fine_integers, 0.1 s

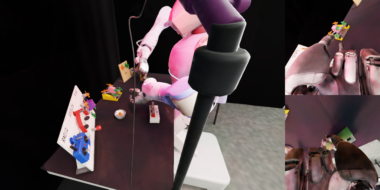R 381 -145 118, 27 1 -96, 5 -100 1, 6, tips -45 -82 194, -43 -94 193, -28 -75 101, -8 -76 93, 11 -84 84. L 426 99 119, 64 -76 -10, -6 8 -100, 26, tips -47 78 194, -46 111 193, -28 79 96, -7 80 91, 13 87 82. Camera 236 816 597, 12 -82 -55, -99 -15 0
38108,-14477,11835,31119,787,4220,586,-4545,-8175,19380,-4307,-9358,19321,-2817,-7454,10084,-841,-7604,9285,1127,-8390,8368,42557,9870,11902,-6936,19125,-17262,2557,-4732,7774,19446,-4557,11122,19331,-2767,7877,9630,-684,8017,9073,1253,8656,8221

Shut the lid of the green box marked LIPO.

37720,-14641,11828,31150,788,4236,488,-4545,-8174,19381,-4307,-9359,19322,-2813,-7448,10091,-843,-7606,9283,1127,-8390,8368,42584,9882,11904,-6952,19135,-17250,2847,-4715,7814,19432,-4539,11070,19312,-2767,7877,9629,-684,8017,9073,1251,8660,8217
